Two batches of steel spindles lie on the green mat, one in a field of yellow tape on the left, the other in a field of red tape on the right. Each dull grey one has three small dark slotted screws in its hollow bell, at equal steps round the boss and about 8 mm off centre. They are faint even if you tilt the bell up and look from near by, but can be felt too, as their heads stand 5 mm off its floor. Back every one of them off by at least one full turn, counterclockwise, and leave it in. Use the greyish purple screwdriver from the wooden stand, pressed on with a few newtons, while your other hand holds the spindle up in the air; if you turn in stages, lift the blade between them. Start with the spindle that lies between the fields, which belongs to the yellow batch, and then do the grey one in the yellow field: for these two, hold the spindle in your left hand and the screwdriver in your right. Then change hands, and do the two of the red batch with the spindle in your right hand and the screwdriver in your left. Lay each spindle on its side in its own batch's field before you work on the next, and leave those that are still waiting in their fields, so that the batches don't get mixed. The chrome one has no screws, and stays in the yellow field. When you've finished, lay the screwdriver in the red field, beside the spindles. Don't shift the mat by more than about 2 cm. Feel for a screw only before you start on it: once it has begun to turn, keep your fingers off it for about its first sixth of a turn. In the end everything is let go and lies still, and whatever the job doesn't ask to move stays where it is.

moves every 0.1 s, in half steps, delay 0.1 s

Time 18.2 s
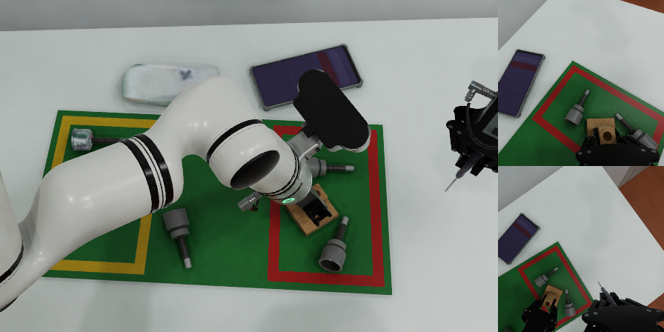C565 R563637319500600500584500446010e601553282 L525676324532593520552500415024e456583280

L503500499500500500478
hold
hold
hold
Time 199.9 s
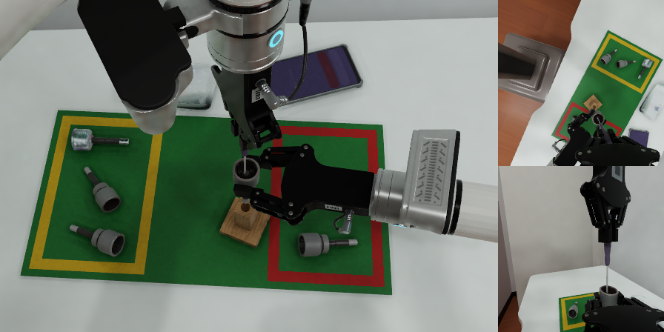C565 R500640318405518525525500597030e592609249 L501617318500600500473500596010e461541285

L501498498500600500491
L501498498501602498491
L500498500501602498491
L498496504500600500491
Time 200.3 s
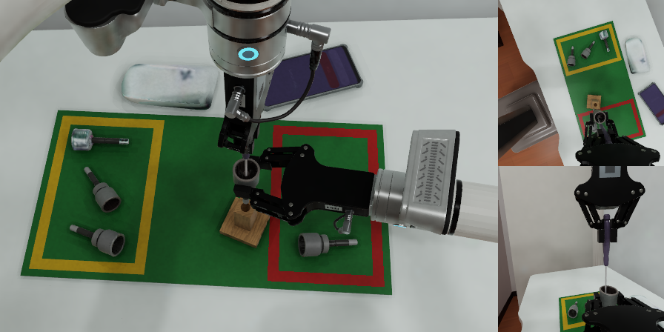C565 R500641318405518525525500597030e592609249 L501617317500600500548500588010e461541285

L501496503500600500491
L503496499500602500491
L503498499501602498491
L501498498501600498491
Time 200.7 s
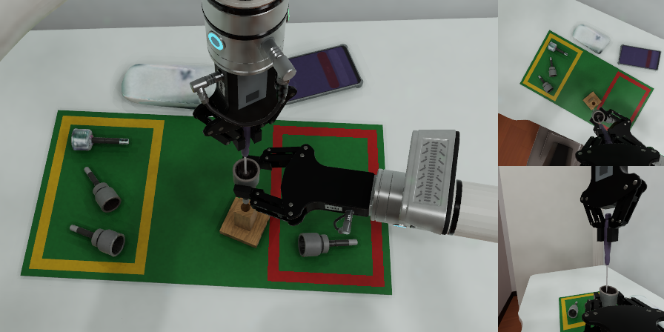C565 R500641318405519525525500597030e592609249 L501617317500600500596500529010e461541285

L499498502500600500491
L499496502500602500491
L503496499500602500491
L503496499501602498491
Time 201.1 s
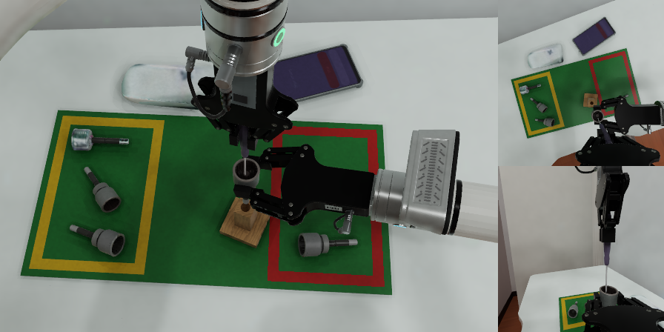C565 R500641318405519525525500597030e592609249 L501617317500600499588500453010e460542285

L501498498501600498491
L500498500500600500491
L499496502500600500491
L502496501500602500491
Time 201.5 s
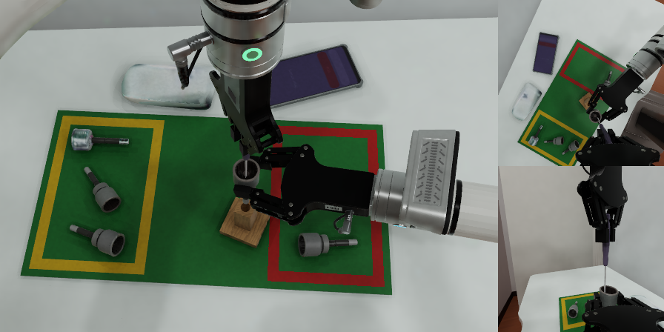C565 R500641318405519525525500597030e592609249 L501617317500600499531499405010e460542285

L501496498501602498491
L501498498501600498491
L499498502501600498491
L499496502500600500491
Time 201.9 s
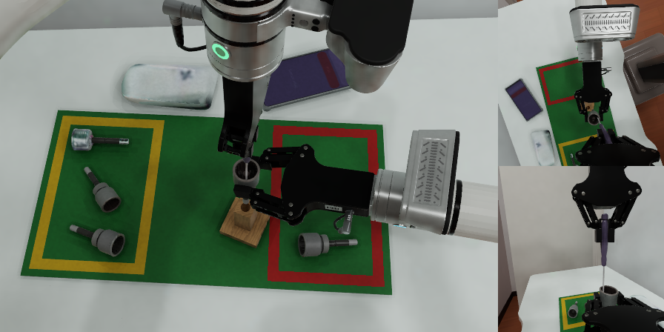C565 R500641318405519525525500597030e592609249 L501617316500600499455499411010e460542285

L501500503502556501491
L502504501502512501491
L503506499
L499508502
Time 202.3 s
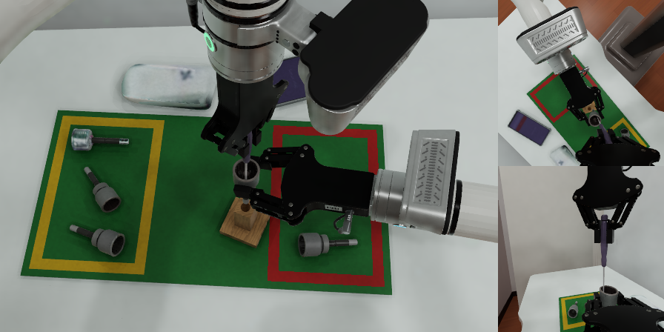C565 R500641318405519525525500597030e592609249 L501618316499600500434499425010e460542285

L501506503
hold
hold
hold
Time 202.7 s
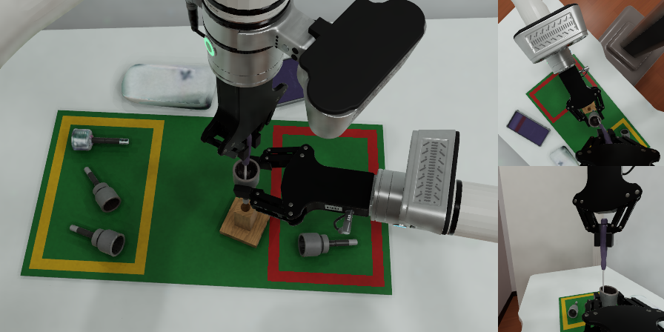C565 R500641318405519525525500597030e592609249 L501618316499600500434500425010e459543285

hold
L501498503
L500498504
L499502502
L500504500
L500506500
L500506500
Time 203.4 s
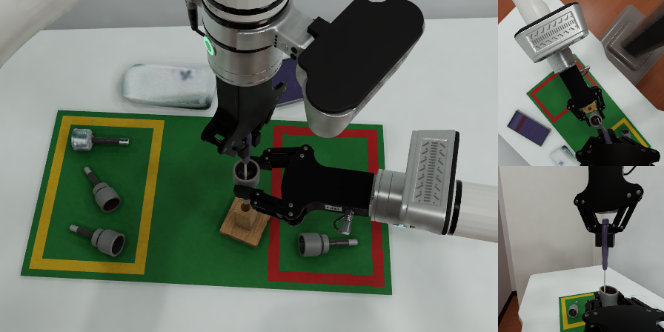C565 R500641318405519525525500597030e592609249 L501619316500600500434500425010e459543286

hold
hold
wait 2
L500502500500452500491
L500500500500404500491
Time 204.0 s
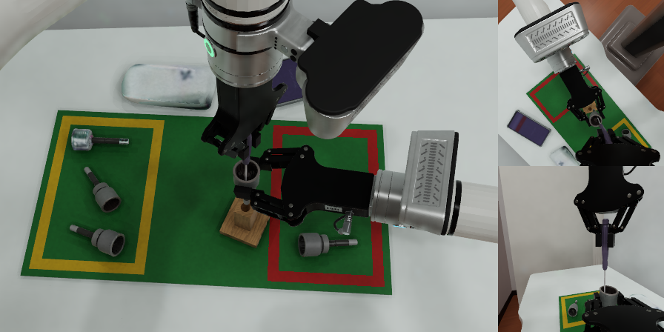C565 R500641318405519525525500597030e592609249 L501619316500600500447500415010e459543286

L500500500500392500491
L500500500501392498491
L500500500501392498491
L499500502500392500491
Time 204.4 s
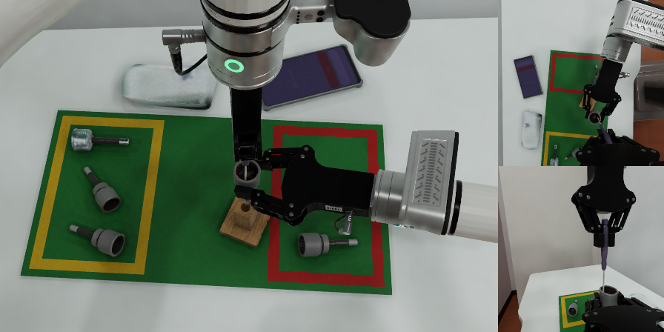C565 R500641318405519525525500597030e592609249 L501619316500600500527500404010e459543286

L501500503500392500491
L501500503500392500491
L501500503502392501491
L501500503502392501491
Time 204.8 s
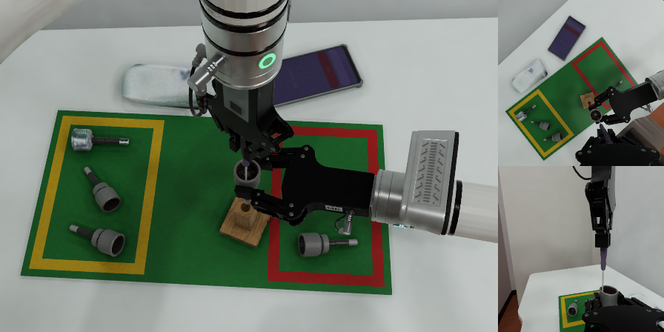C565 R500641318405519525525500597030e592609249 L501619316500600499589500455010e459543286

L500498504502392501491
L498498504502392501491
L498500504502392501491
L498500505502392501491
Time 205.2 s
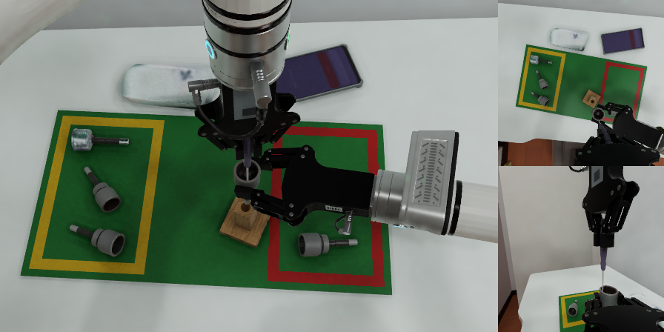C565 R500641318405519525525500597030e592609249 L501619315500600499593500535010e459543286

L498500505502392501491
L498500505502390501491
L496500505502390501491
L496500505500392500491
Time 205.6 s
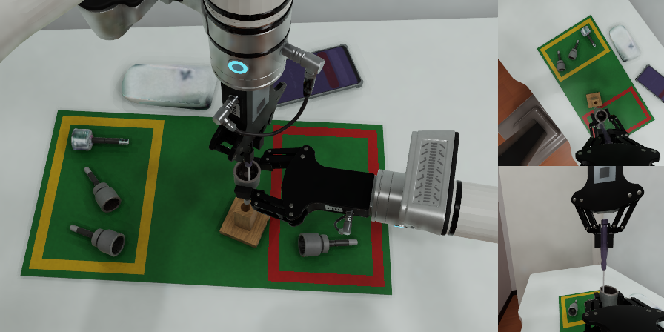C565 R500641318405519525525500597030e592609249 L502619315501600500536500593010e459542285

L496500505499392502491
L496500505499390502491
L497500503501392503491
L497500503501392503491
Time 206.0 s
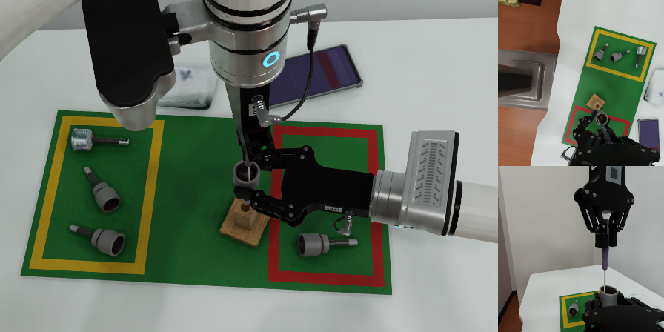C565 R500641318405519524525500597030e592609249 L502619316501600500455501589010e459542285

L495500502502392501491
L495500502500392500491
L495500502500392500491
L497500501499390502491
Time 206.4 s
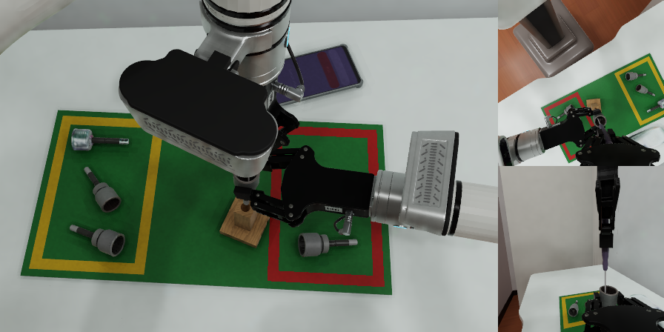C565 R500641318405519524525500597030e592609249 L501619316501600500404501527010e459541285

L497500501499392502491
L498500499500392500491
L498502499500392500491
L498500499500392500491
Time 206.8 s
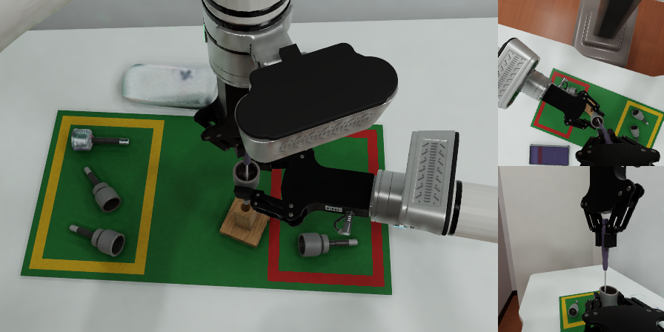C565 R500641318405519525525500597030e592609249 L501619316500600500415500447010e459541285

L498500499500392500491
L498500499500392500491
L500500500500392500491
L500500500500392500491
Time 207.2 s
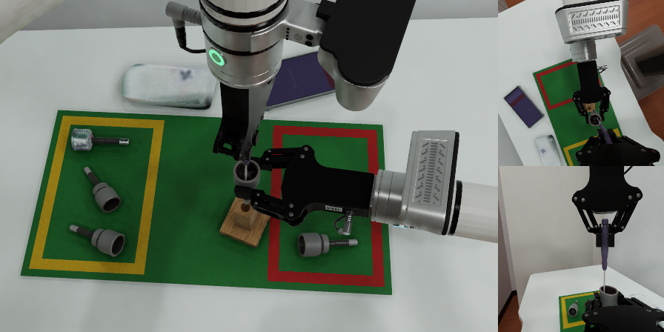C565 R500641318405519525525500597030e592609249 L501619316500600500482500402010e459540285

L500500500500392500491
L500500500500392500491
L502500501500440500491
L502500501500488500491
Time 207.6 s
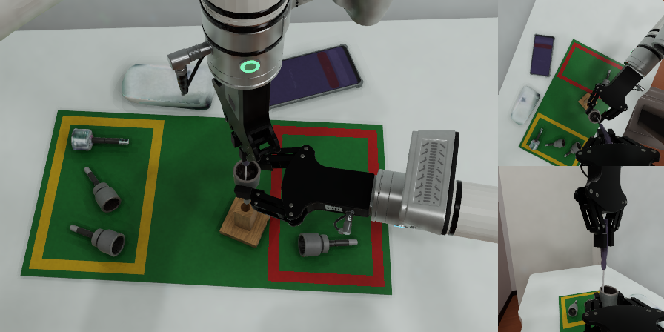C565 R500641318405519525525500597030e592609249 L501619316500600500548500412010e459540285

hold
hold
hold
L500486500
L500472500
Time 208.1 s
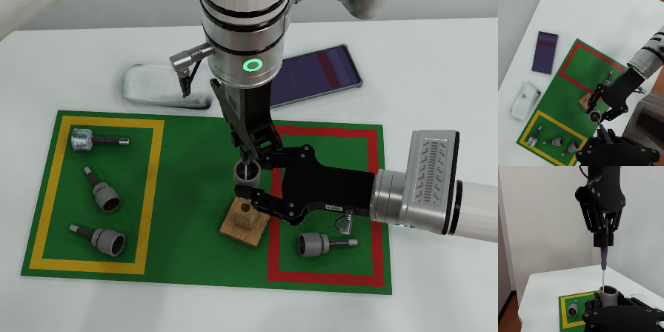C565 R500641318405519525525500597030e592609249 L501619316500600500548500412010e459539285

R505508504501500494490 L502458501
R512520508504500486490 L504452502
R521534516509500471490 L479470488501510498491
R528544521511500461490 L454492475501518498491
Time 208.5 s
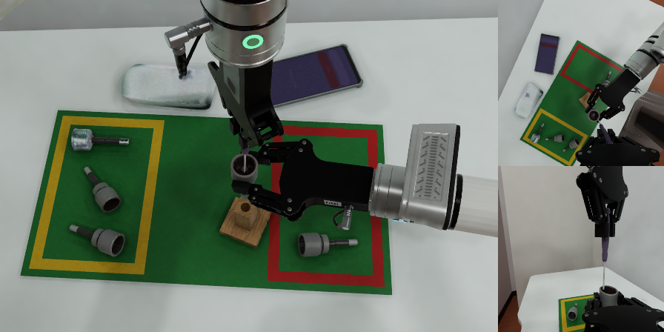C565 R500640319406523524524497597030e594607251 L500612315500600500545500411010e457536284

R530540526513500462490 L433502472500522500491
R529538524511500465490 L430502475500522500491
R528534521510500467490 L431502473501522498491
R525528518508500477490 L455500484501512498491e443480490
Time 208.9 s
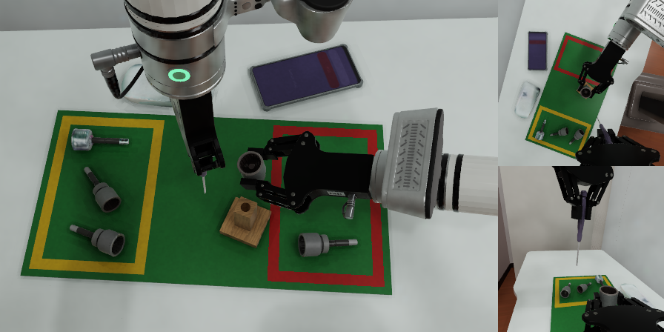C565 R502644322412540525521487597030e599602255 L487613309500600500529500404010e442534285

R529530524510498472490 L456500485500512500491e451478487
R533538528513498462490 L456496480501520498491
R536536536518494455490 L464498486498560499491
R538534537516494455490 L485498500500596500491
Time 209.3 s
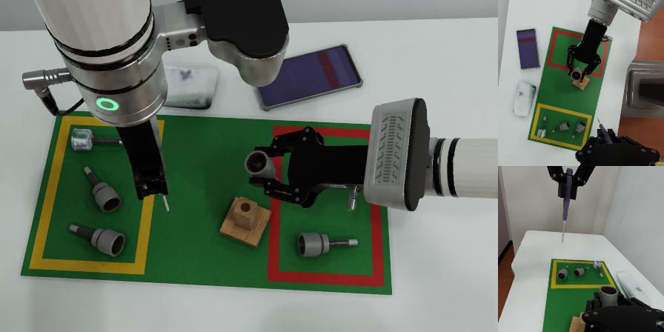C565 R506649325421556524515479597030e602594262 L479614305500600500504500400010e433533283

R539530539516492455490 L497498501501606498491
R539528541518490455490 L497500497500608500491
R538526543515490456490 L496500498499606502491
R536524542512488457490 L499500497499608502491
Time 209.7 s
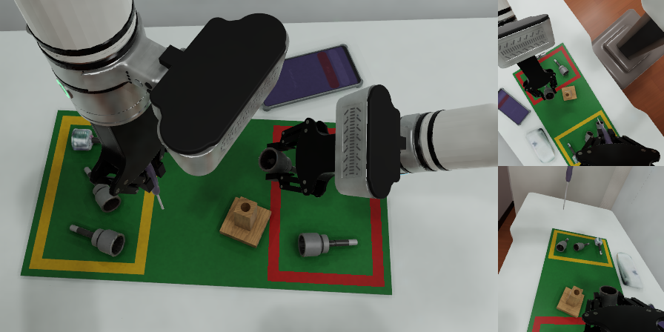C565 R510655329438574523501471596030e600584273 L479614306500600500430500429010e431535284

R537524545512488457490 L498500499500608500491
R535524544512488457490 L496500498500608500491e498500499
R533522543510486458490 L496500498499608502491e500498500
R529520544509484460490 L500496500500606500491
